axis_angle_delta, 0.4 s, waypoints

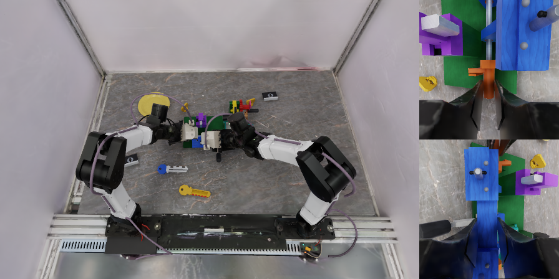R 323 6 75, 33 72 -61, 87 2 50, 29. L 359 133 42, 28 -70 -66, -93 -4 -36, 17. Camera -160 0 962, 48 4 -88, 2 -100 -3

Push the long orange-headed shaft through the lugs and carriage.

right gripper: 0.0
left position: 0.0 -0.1 -0.3; rotation: -0.04 1.00 -0.05 17.2; gripper: 0.3
